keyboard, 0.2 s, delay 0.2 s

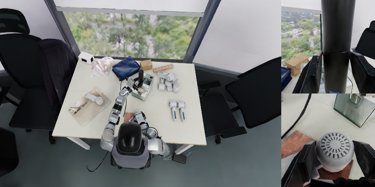R 4 1121 451, -29 39 87, 92 -14 37, 55. L 22 935 646, 72 -12 68, 68 -4 -73, 37. Camera 1176, 2 87 49, 100 -2 0

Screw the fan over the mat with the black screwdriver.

R> x40 L> f6 x37
